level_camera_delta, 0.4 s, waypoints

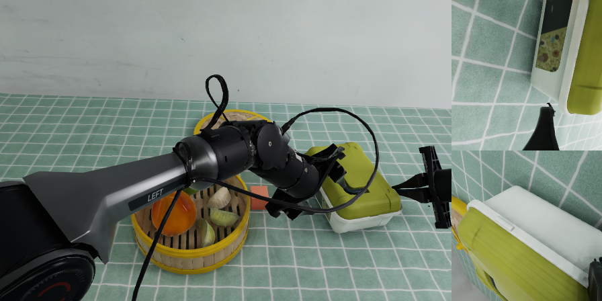R 341 472 419, -59 66 45, 16 65 -74, 0. L 174 420 360, 64 73 26, 66 -69 29, 61. Camera 530, 2 67 74, 100 -2 0

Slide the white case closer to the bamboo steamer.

L510502510502497498499
